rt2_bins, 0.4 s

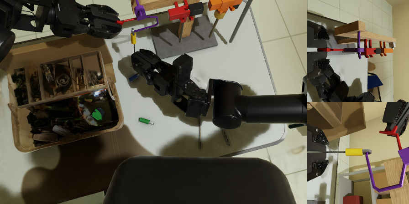R 477 2 91, 83 50 -23, 45 -86 -24, 3. L 515 43 232, 4 -81 -58, -100 -2 -3, 7. Camera 156 24 780, 23 -5 -97, -23 -97 0

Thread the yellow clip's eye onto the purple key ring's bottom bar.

0 128 123 127 122 127 128 255 128 128 128 128 128 128 255
